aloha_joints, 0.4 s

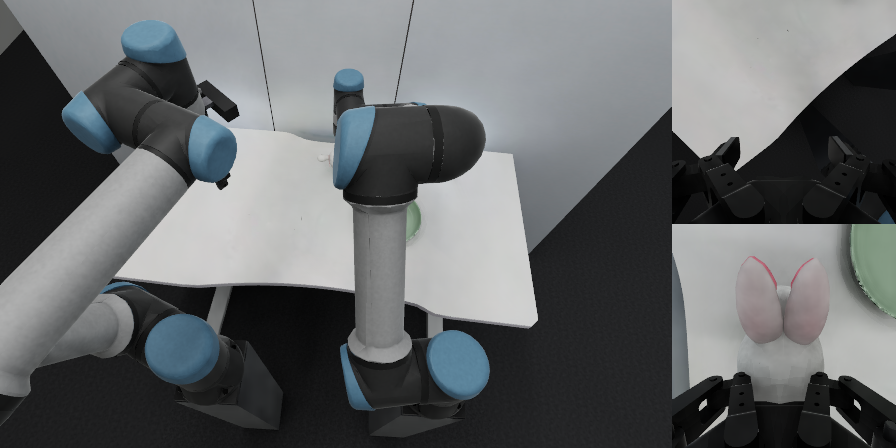R joints -172 -52 90 -128 -90 96, 645 -27 80, -1 0 -100, -100 -3 1, 38. L joints -205 -118 115 -88 -91 18, 325 246 385, 0 -1 -100, -68 -74 1, 85. Camera -161 -28 1006, 52 1 -85, 5 -100 1
[-3.570, -2.051, 2.009, -1.539, -1.583, 0.313, 1.00, -3.007, -0.901, 1.567, -2.227, -1.568, 1.672, 0.44]

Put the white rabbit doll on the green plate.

[-3.570, -2.051, 2.009, -1.539, -1.583, 0.313, 1.00, -3.008, -0.906, 1.563, -2.227, -1.568, 1.671, 0.00]
